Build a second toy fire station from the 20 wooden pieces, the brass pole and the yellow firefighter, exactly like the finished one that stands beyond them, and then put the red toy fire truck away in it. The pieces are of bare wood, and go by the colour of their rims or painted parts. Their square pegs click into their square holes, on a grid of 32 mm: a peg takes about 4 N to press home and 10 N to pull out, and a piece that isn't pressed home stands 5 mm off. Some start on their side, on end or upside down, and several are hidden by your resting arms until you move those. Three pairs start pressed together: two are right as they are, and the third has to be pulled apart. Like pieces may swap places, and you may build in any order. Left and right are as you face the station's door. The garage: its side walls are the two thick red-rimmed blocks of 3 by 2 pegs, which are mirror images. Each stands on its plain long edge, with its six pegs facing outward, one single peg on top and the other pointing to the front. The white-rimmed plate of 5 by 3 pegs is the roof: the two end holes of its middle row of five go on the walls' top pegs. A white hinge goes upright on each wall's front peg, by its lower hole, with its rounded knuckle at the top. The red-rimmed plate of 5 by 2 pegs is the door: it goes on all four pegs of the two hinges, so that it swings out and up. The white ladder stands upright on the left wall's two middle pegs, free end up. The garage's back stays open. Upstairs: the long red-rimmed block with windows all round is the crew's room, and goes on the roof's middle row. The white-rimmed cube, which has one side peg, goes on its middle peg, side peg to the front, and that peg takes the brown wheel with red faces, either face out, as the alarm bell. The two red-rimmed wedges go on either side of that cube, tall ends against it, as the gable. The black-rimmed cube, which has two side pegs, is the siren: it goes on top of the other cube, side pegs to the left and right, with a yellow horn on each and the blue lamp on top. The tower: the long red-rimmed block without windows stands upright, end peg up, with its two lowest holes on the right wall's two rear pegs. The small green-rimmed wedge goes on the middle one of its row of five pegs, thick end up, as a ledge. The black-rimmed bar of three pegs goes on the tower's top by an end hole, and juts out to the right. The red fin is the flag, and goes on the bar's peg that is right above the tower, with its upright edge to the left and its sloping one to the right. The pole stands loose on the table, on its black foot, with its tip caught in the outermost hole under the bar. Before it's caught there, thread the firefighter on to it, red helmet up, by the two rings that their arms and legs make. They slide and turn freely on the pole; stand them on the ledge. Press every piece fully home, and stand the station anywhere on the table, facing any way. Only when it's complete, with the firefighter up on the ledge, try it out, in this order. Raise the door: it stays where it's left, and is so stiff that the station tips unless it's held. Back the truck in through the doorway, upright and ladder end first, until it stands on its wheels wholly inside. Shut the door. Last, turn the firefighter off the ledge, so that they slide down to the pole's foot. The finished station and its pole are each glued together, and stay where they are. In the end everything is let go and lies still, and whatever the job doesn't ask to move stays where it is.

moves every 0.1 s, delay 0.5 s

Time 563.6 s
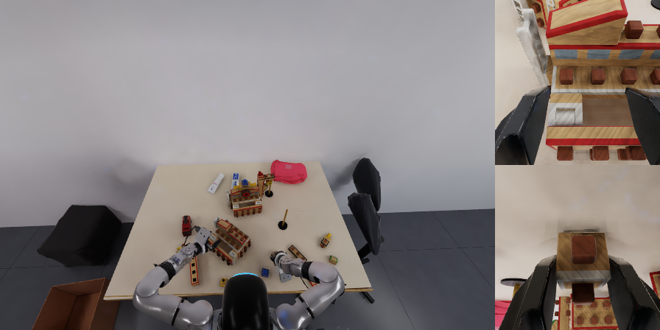C546 R539748337485584552404501472033e572678293 L466724350554549569579500438058e425680283

R502490480496499500500 L481496487506499495500
R501490477495499500500 L489499493503499498500
R501492478491504502500 L495502497
R500495479487508504500 L495505497
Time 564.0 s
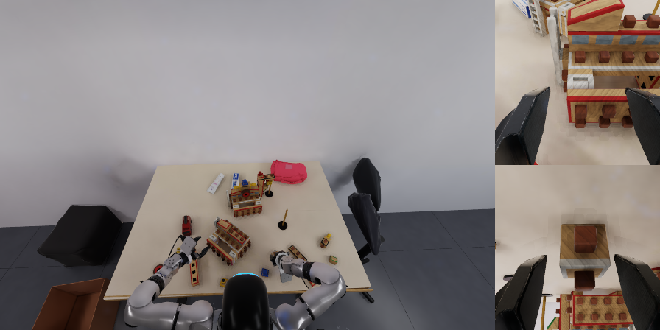C546 R539746336485584553404500473051e573677291 L454721341559533574578500438058e424677274

R500498483485512506500 L496506497
R500500485483515508500 L496506497
R501503489482516508507 L497506497497499500500
R501504492482517508507 L497506497497499500500
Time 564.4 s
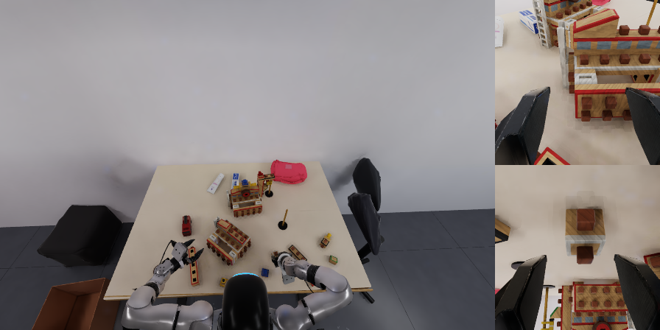C546 R541740333486583553404501474051e575674286 L449718337561524576578501437058e423677272

R501505493483517508507 L497506497497499500500
R501505494483517509500 L497505497
R500505496483517509506 L497505497
R500505497483516509500 L497505498
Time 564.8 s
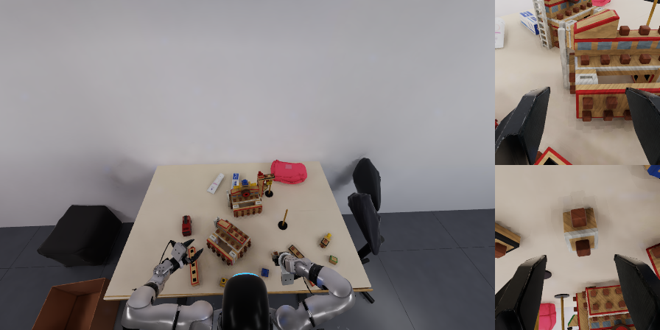C546 R541736330487589545401491489052e576672284 L449718337561523576578501437058e423677272

R500504497484517509505 L497504498
R500504498484517509500 L497504498
R500504498484517509500 L497504498
R500505498483517509500 L497504498
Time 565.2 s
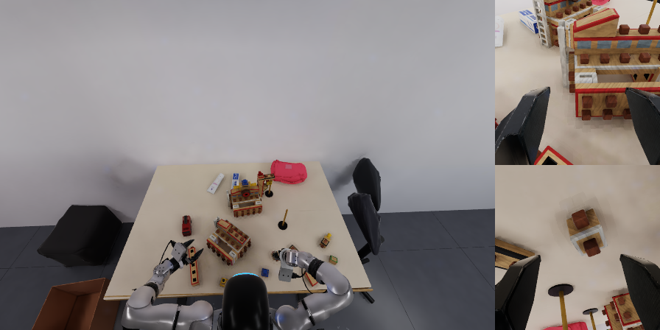C546 R543736331488594532402483513061e574672286 L449718337561524575578501437058e423677272

R501505497483517509500 L497504498
R501505497484517509500 L497503499
R501505498484517509500 L498502499
R500505498484517509500
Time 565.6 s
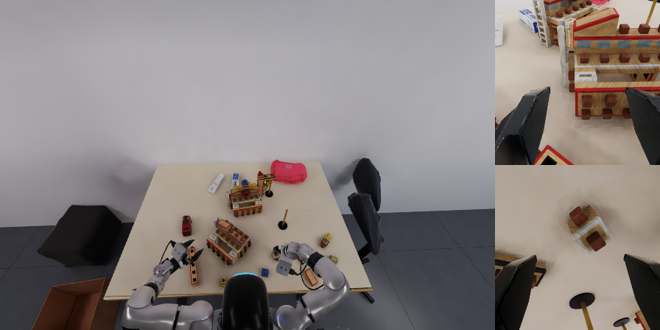C546 R543735333485597521409478536066e573671290 L449718337561524575578501437058e423677272

R500504499484517509500
R500503499484518509500
R499504499485518510500
R498504499485518510500
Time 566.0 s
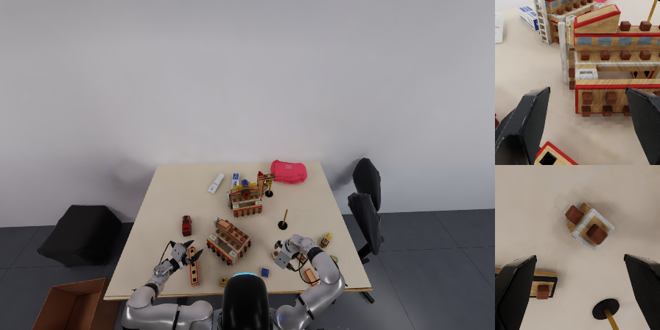C546 R544736334480597510419478554066e571672293 L449719337561525575578500437058e423677272

R498505499485517510500
R497505500485517509500
R496506500487517509500
R495507499488516509500
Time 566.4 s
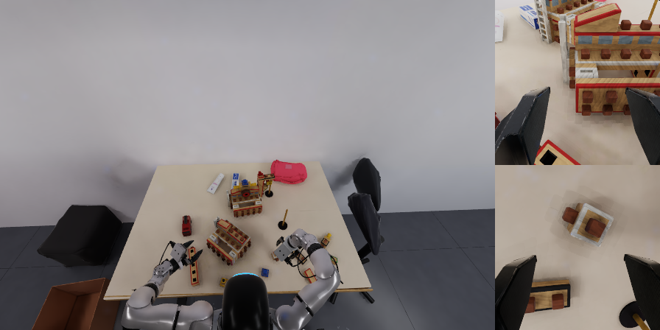C546 R545736336472596498437483576066e568675297 L448719337561525575578500437058e423677272

R496506498491511506500
R495506498493508505500
R494508497494506504500
R494509496494506504500
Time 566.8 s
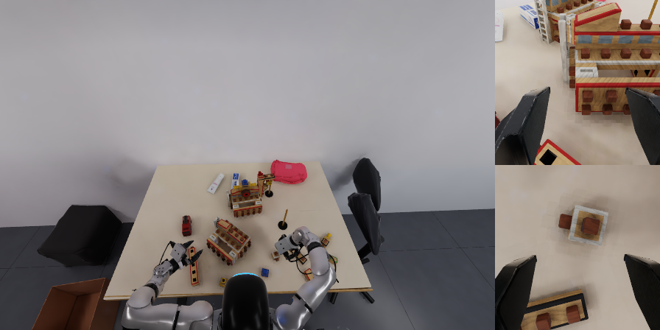C546 R545737337462592490455491589066e567678299 L448719337561525575578500437058e423677272

R496507496495504503500
R498505496497502502500
R498504496
R498503496
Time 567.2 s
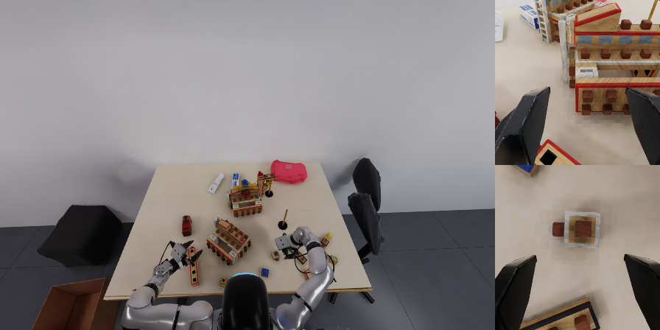C546 R544738337455589488468497595066e566680301 L448719337561525575578500437058e423677272

R498503495
R498503495
R499503496
R500503496
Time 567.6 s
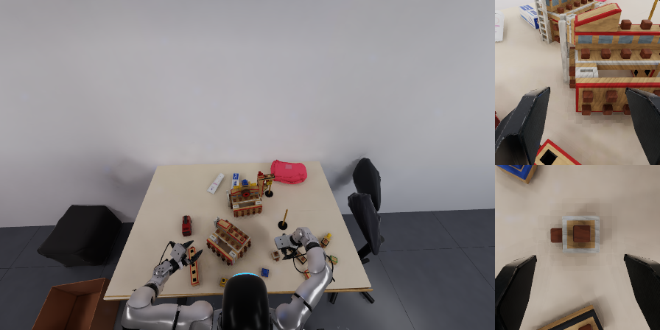C546 R543740337453587487472499596066e566682301 L448719337561525575578500438058e423677272

R500503497
R499503496
R499503496
R498503496
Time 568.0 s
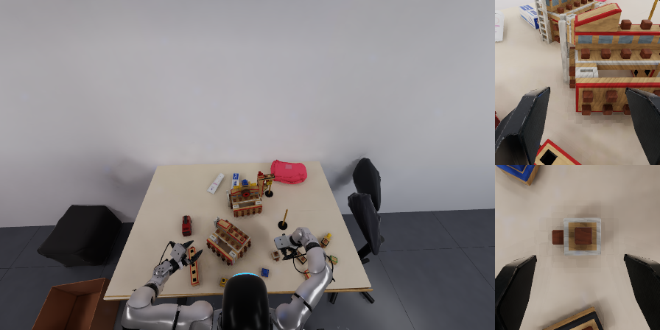C546 R543740337453587486472500596066e566682301 L448719337561525575578500438058e423677272

R498503496
R495510495
R491515494
R492515493
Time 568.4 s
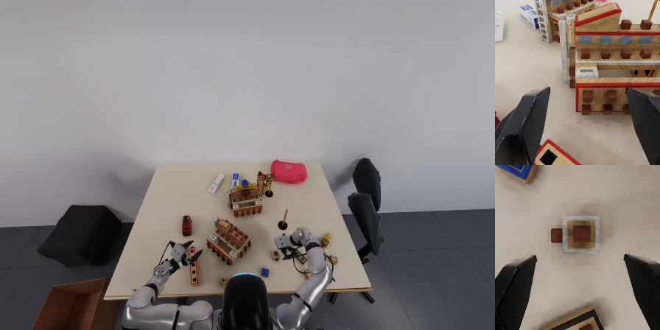C546 R543740337453587487472500596066e566682301 L448719337561525575578500438058e423677272

R494515492
R495515492
R494515492
R496511493
R497511493
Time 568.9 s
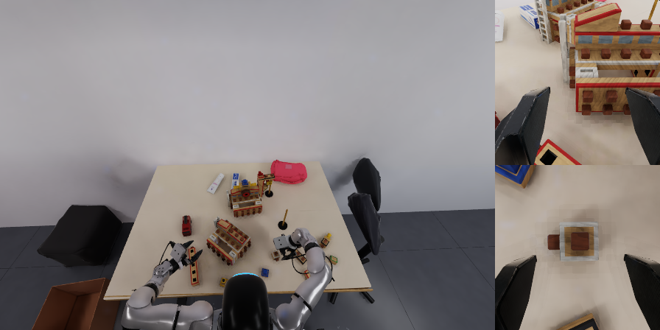C546 R541741337452587488473499596066e566682302 L448719337561525575578500438058e423677272

R497511492
R496512492
R496511492
R497511492
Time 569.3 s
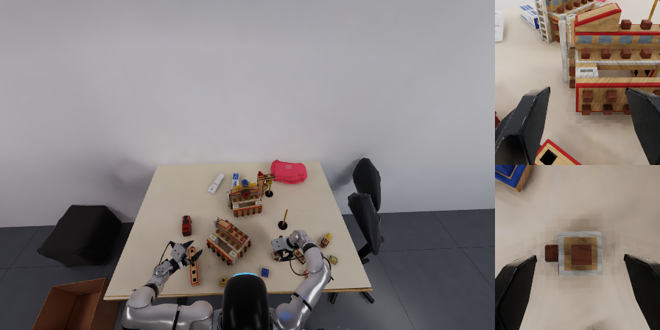C546 R539745336452587488473499596066e565683302 L448719337561525575578500438058e423677272

R498508493
R499507493
R499506493
R500506494
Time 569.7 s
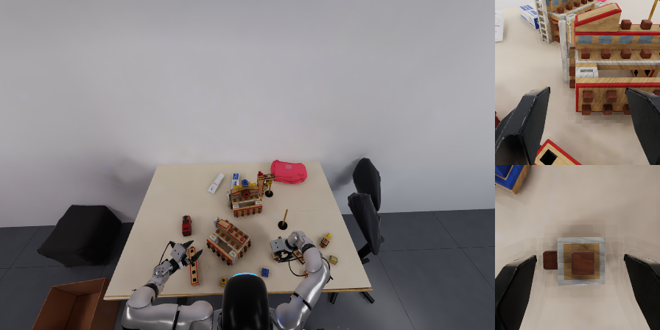C546 R538746336452587488473499596066e565684302 L448719337561525575578500438058e423677272

R500506493
R500505494
R500505494
R500505493
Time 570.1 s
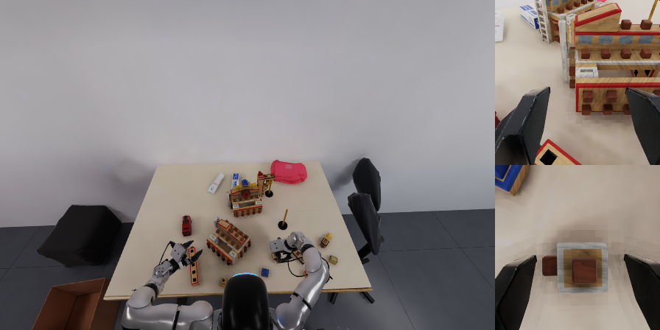C546 R537747336452587488473499596066e564685303 L448719337561525575578500438058e423677272

R500505494
R500505494
R500505494
R500505494
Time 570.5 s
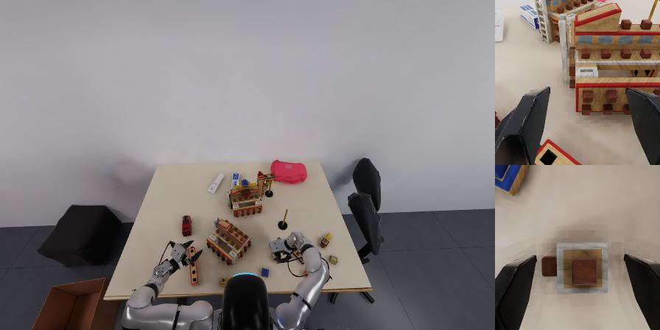C546 R537748336452587488473499596066e564685303 L448719337561525575578500438058e423677272

R499505493
R499505493
R499506491
R500508490
R500508490
R501506492
R501505493498499500460
R502505493498500500460
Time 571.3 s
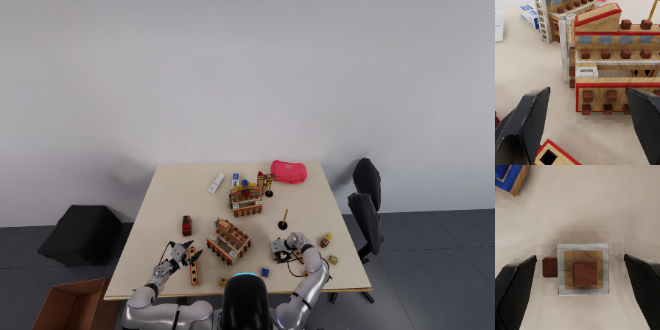C546 R537748336452587487473499596066e564685303 L448719337561525575578500438058e423677272

R501505493498500500460
R501505493498500500460
R501505493498499500460
R501505493498499500460
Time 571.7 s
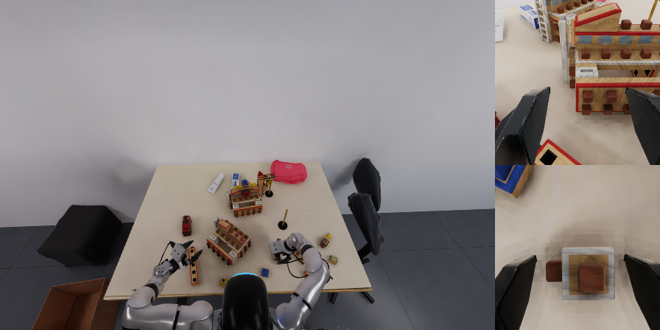C546 R537748335452587487472499596060e565685302 L448719337561525575578500438058e423677272

R501502493
R501499493
R501494494
R500491494
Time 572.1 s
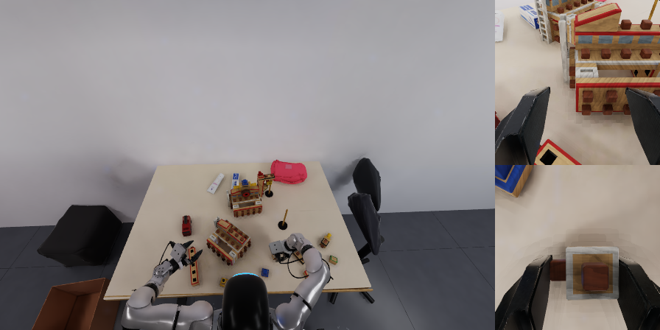C546 R537748335452587488473498596042e565684302 L448719337561525575578500438058e423677272

R500489493
R500487493
R499493493497500501490
R498499493497500501490
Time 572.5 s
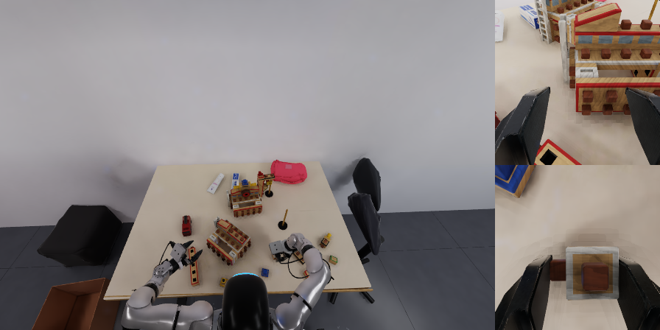C546 R537748335452587488472498596042e565684302 L448719337561525575578500438058e423677272

R498503494497500501490
R498502495
R499503495
R499502495
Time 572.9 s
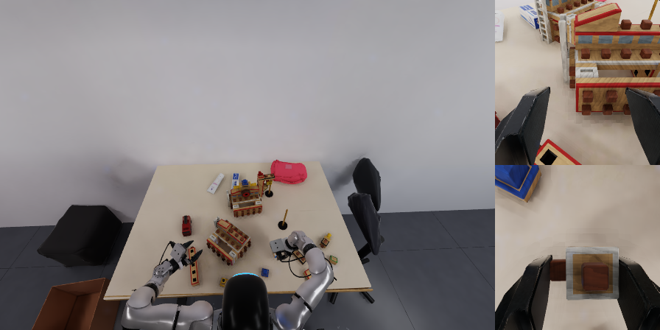C546 R538742335453588489472498596042e566680301 L448719337561525575578500438058e423677272

R499503495
R498503495
R498503495
R498503495
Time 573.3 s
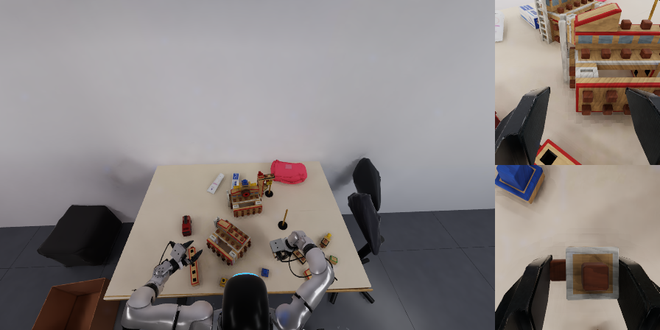C546 R538742334453588488472499596042e566680300 L448719337561525575578500438058e423677272

R498503495
R498503495
R499503496
R499503496
R499502496
R499502497
R499502496
R499502497
R499502497
R499502497
R499502497
R499502497
R496488505499503501490
R494473513499506502490
R484462521499511502490
R477459525498515502490
R467462525497518502490
R463465524497520502490
R458469521497521502490
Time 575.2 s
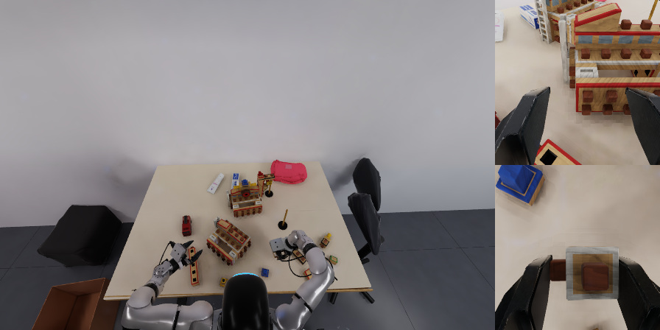C546 R537739335453588488474499596042e566678301 L448719337561525575578500438058e423677272

R456471520498522502490
R460476516498521502490
R464480514498520502490
R471484511498517502490
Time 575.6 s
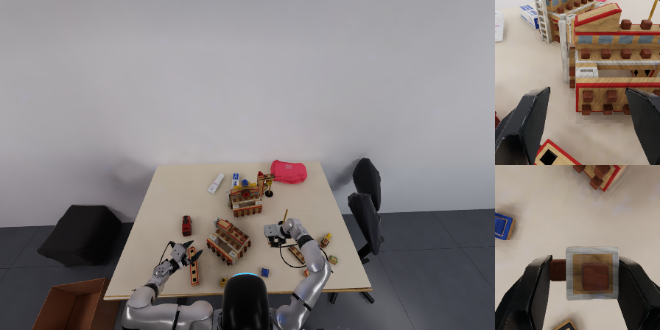C546 R528724345451587497490498599042e561672303 L448719337561525575578500438058e423677272

R470484511499517502490
R468483510499517502490
R470486508499514502490
R471489506499516502490
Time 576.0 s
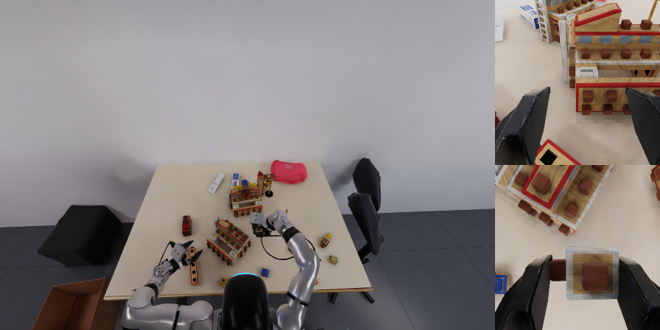C546 R513714352451587508514499599042e551666306 L448719337561525575578500438058e423677272

R469490506500519501490
R474493503499515501490
R481502501499514502490
R486509500500513501490
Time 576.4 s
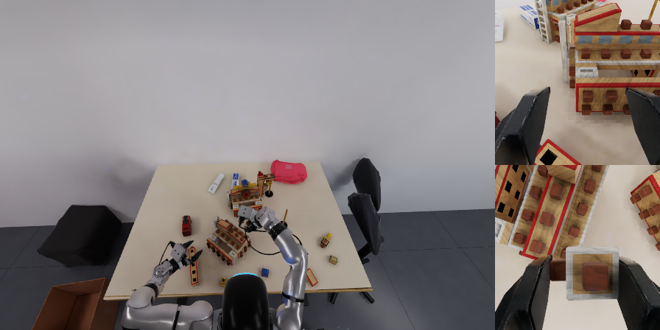C546 R501708355453587516532500595042e540664308 L448719337561525575578500438058e423677272

R482513495499510501490
R485512495499508501490
R491512498499506501490
R495513498499503501490
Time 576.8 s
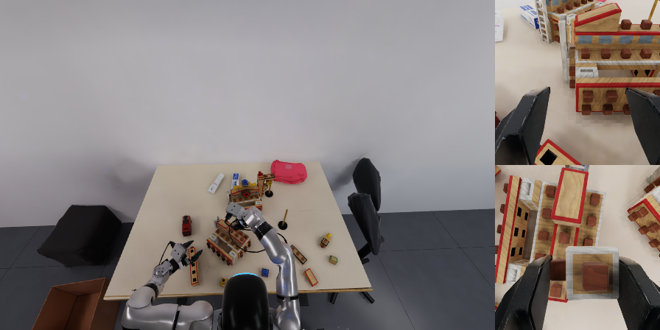C546 R490705356456586525548499588042e530664308 L448719337561525575578500438058e423677272

R498512498e504514506
R498510499e505515506
R500508501501501499490
R499506502
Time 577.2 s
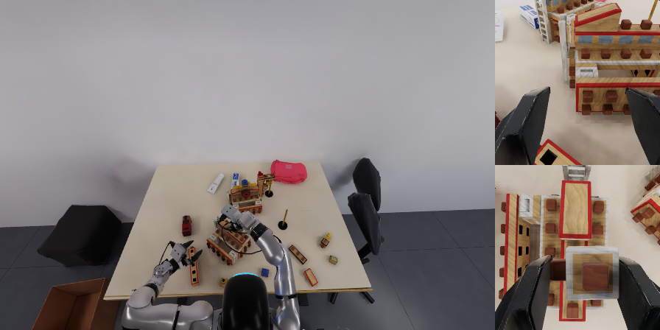C546 R485709355458586530558500581042e527666309 L448719337561525575578500438058e423677272

R499509500501501499490
R499507500
R499504499
R499502500
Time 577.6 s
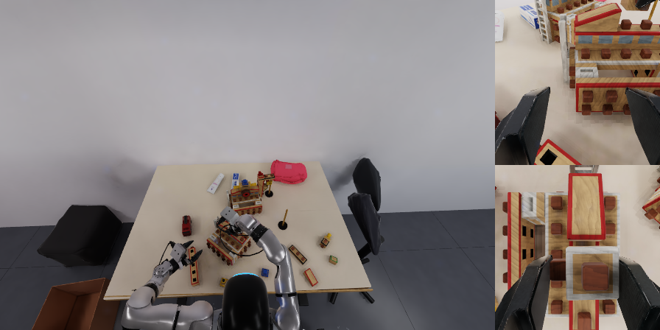C546 R484713354458586529560502580042e528670311 L448719337561525575578500438058e423677272

R499502499
hold
hold
hold
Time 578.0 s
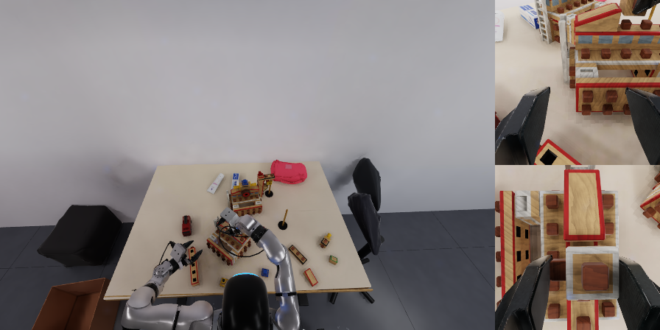C546 R484715354460586531561500579042e528672311 L448719337561525575578500438058e423677272

hold
hold
hold
hold
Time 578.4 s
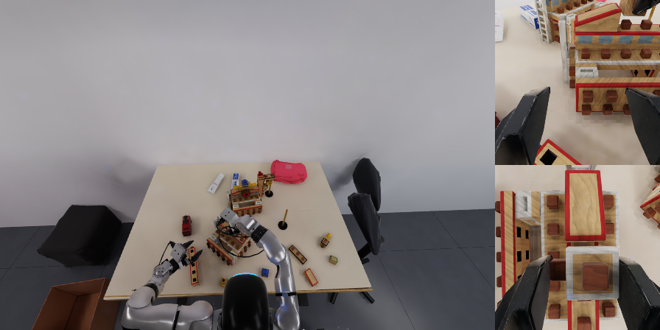C546 R484715354459586531561500579042e528672311 L448719336561525575578500438058e423677272

hold
R499502500
R497505500499500499490
R497505501
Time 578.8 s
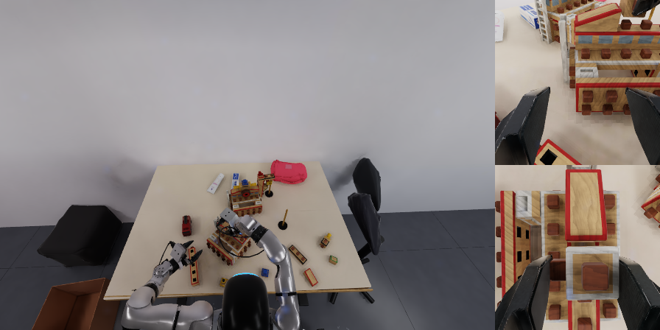C546 R483715354459586531561500580042e528672311 L448719336561525575578500438058e423677272

R499504502
R501502503
R501501502
R501501502
R501501502
R501501502
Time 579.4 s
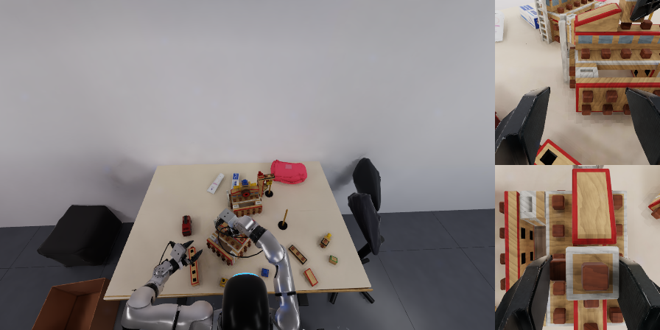C546 R482716354459586529561502580042e527673311 L448719336561525575578500438058e423677272

Re500504501
hold
hold
hold
hold
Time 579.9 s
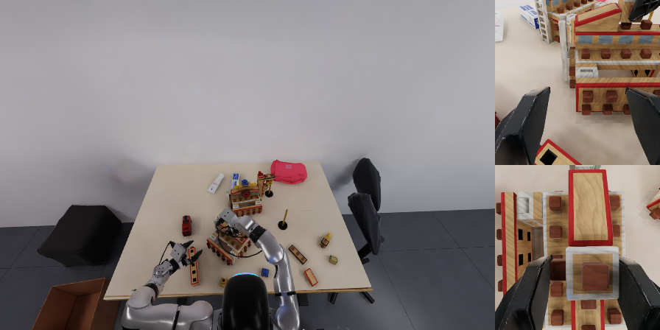C546 R482717354459586530561502579042e527673311 L448719336561525576578500438058e423677272

hold
hold
hold
hold
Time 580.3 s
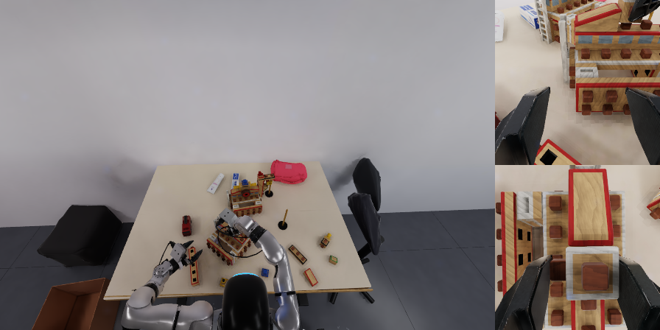C546 R482717354459586529561502579042e527674311 L448719336561525575578500438058e423677272

hold
hold
R500500500
hold
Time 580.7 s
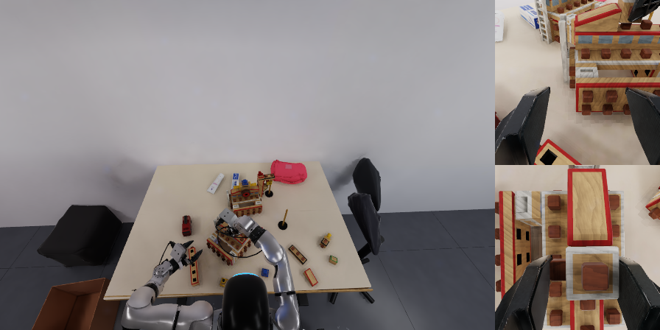C546 R482717354460586530561501580042e527674311 L448719336561525575578500438058e423677272

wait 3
R500501500
R501502501
R501504500
R501505500
R501505500
R500505499
R501503499
hold
hold
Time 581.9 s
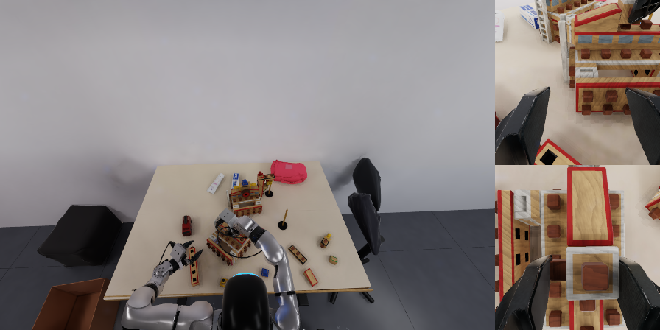C546 R482718354460586530560500580042e527674312 L448719336561525576578500438058e423677272

hold
hold
hold
hold
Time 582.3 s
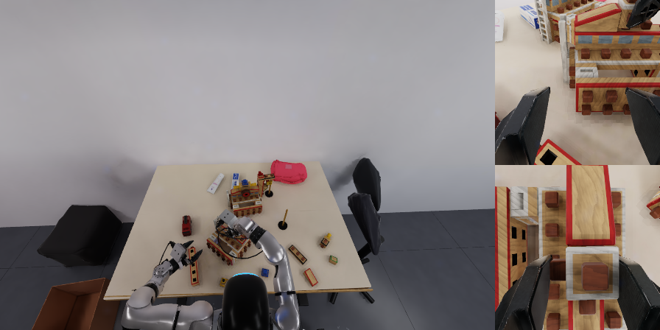C546 R483719354460586531560499580042e527675312 L448719336561525576578500438058e423677272

hold
hold
R501504499498500499490
R501508498
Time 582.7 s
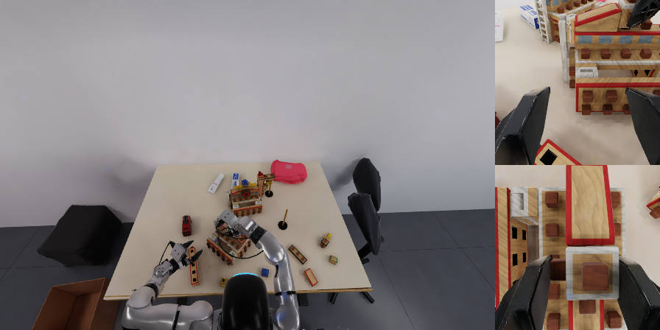C546 R483719354460586531560500580042e528675312 L448719336561525576578500438058e423677272

R502511497498500497490
R502513496498500497490
R503512497498500497490
R502510496498499497490
R502508496498499497490
R502505498499500498490
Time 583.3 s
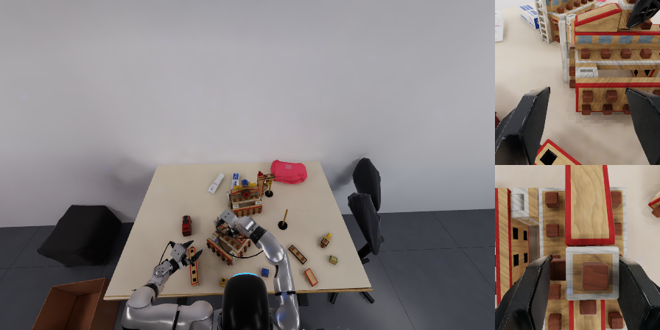C546 R483719354459586530561502579042e528675312 L448719336561525576578500438058e423677272

R500501500500500499490
R500499500
R500498501501500500490
R500498501
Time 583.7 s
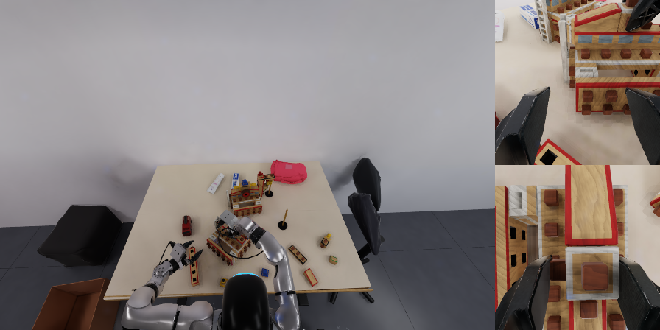C546 R483720354460586530561501579042e528676312 L448719336560525576578500438058e423677272

R500498500
R500498501
R499498501
R499498500
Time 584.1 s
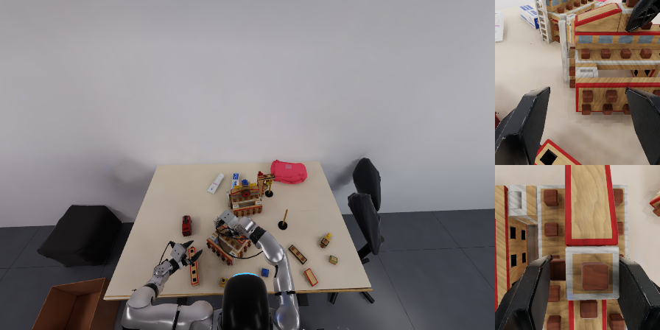C546 R483720354460587530561501579042e527676312 L448719336560525576578500438058e423677272

R499498501
R499498500
R499498500
R499498500
